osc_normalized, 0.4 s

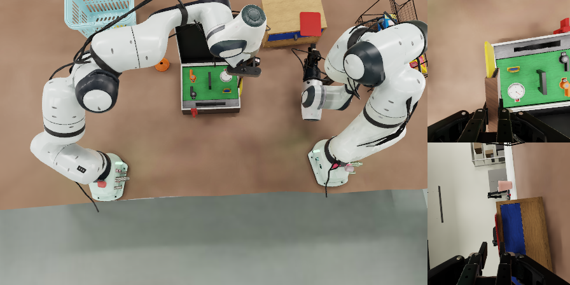R 485 -478 128, 99 -13 1, 3 10 -100, 23. L 343 -120 251, 7 -1 -100, 16 99 0, 17. Camera -156 16 1217, 20 0 -98, -6 -100 -1

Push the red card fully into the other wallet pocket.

[0.083, -0.045, -0.014, -0.035, -0.004, -0.010, 0.50, 0.000, 0.000, 0.000, 0.000, 0.000, 0.000, 0.99]
